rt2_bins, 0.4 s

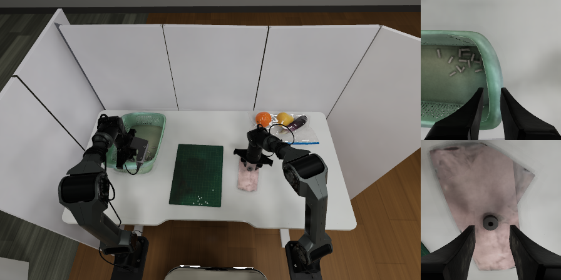R 353 -149 45, -3 -1 -100, -35 -94 2, 41. L 324 338 159, 4 0 -100, -99 12 -4, 19. Camera -131 -2 993, 54 3 -84, 3 -100 -2

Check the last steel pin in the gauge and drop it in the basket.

0 117 123 156 128 128 128 147 128 128 128 128 128 128 205
